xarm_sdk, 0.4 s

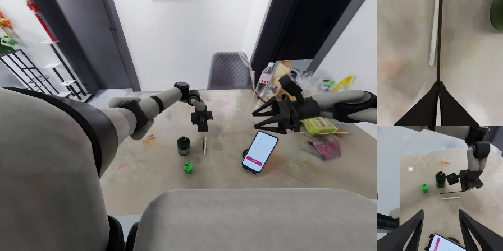R 354 -158 268, 20 83 -53, 97 -23 1, 56. L 517 -14 48, -12 -11 -99, 1 99 -11, 3. Base. Camera 64 58 543, 70 0 -72, -1 -100 -1
right.set_servo_cartesian([354.5, -157.7, 268.0, 179.4, -58.1, 77.3])
right.set_gripper_position(526)
left.set_servo_cartesian([517.1, -13.7, 47.5, -173.4, -6.5, 178.9])
left.set_gripper_position(24)
base.move(0.0, 0.0, 0.0)

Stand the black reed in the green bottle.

right.set_servo_cartesian([354.2, -157.5, 267.8, 179.4, -58.0, 77.3])
right.set_gripper_position(532)
left.set_servo_cartesian([508.6, -2.8, 75.6, -166.3, -17.9, 186.3])
left.set_gripper_position(0)
